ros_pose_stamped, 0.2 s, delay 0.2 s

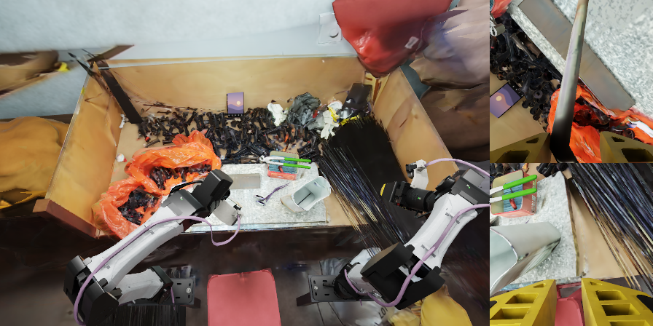R 239 -406 239, 56 34 -75, -9 -88 -47, 15. L 261 106 196, 56 -16 -81, -59 62 -53, 29. Camera -88 29 972, 51 -1 -86, -2 -100 0
right_pose: {position: {x: 0.2388, y: -0.4061, z: 0.2392}, orientation: {x: -0.929, y: 0.115, z: -0.276, w: 0.219}}
right_gripper: {position: 0.0153}
left_pose: {position: {x: 0.2606, y: 0.1058, z: 0.1960}, orientation: {x: -0.391, y: 0.868, z: -0.197, w: 0.235}}
left_gripper: {position: 0.0287}

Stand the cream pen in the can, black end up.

right_pose: {position: {x: 0.2390, y: -0.4059, z: 0.2392}, orientation: {x: -0.929, y: 0.115, z: -0.276, w: 0.219}}
right_gripper: {position: 0.0160}
left_pose: {position: {x: 0.2582, y: 0.0543, z: 0.2676}, orientation: {x: -0.303, y: 0.848, z: -0.222, w: 0.374}}
left_gripper: {position: 0.0000}
